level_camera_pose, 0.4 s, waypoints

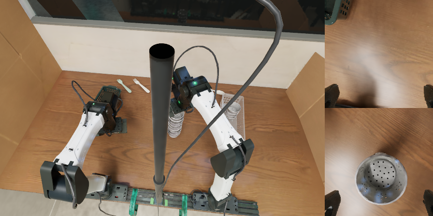R 83 663 444, -13 95 28, 90 0 43, 91. L -218 754 373, -3 99 16, 99 1 14, 92. Camera 930, 1 83 56, 100 -2 0
R521666361487595528590500543091 L445688343497599516599501514092

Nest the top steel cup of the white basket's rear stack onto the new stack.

R549669378500596529600500500092
